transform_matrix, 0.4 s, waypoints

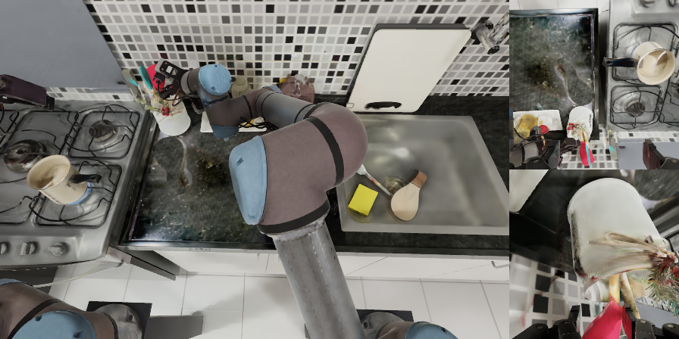R 729 291 302, 48 67 -56, -74 65 14, 47. L 376 385 603, 45 -1 -89, 3 100 1, 88. Camera 64 -28 944, 48 2 -88, 3 -100 -1
right matrix: -0.461 -0.745 0.483 0.729 -0.351 0.653 0.672 0.291 -0.815 0.140 -0.562 0.302; gripper: 0.047
left matrix: -0.891 0.027 0.454 0.376 0.026 1.000 -0.007 0.385 -0.454 0.006 -0.891 0.603; gripper: 0.088

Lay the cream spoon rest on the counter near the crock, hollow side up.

right matrix: -0.516 -0.689 0.509 0.669 -0.349 0.712 0.610 0.207 -0.782 0.138 -0.608 0.338; gripper: 0.048
